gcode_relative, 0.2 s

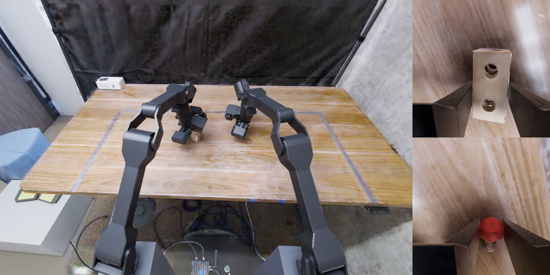R 575 -127 19, 42 -5 -91, 84 -37 41, 19. L 503 111 20, 14 -14 -98, -92 35 -18, 33. Camera -105 23 626, 70 2 -72, 3 -100 0

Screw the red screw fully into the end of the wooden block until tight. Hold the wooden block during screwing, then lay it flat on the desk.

T1 G91 G1 X0.0 Y0.0 Z0.0 A0.0 B0.0 C0.0 S0.0
T2 G91 G1 X0.0 Y-0.3 Z0.0 A-0.1 B-0.3 C0.0 S0.0
